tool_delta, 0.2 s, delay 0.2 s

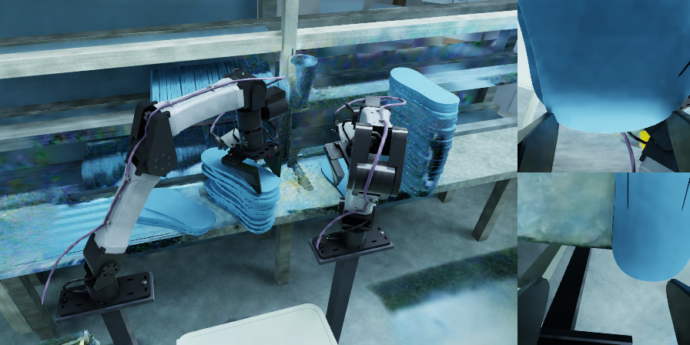R 261 687 870, -16 90 40, 94 2 35, 86. L 19 607 759, 8 99 -7, 61 0 79, 77. Camera 780, 0 61 79, 100 0 0

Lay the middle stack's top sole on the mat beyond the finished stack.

R522449466496490505501 L516473474494504509474
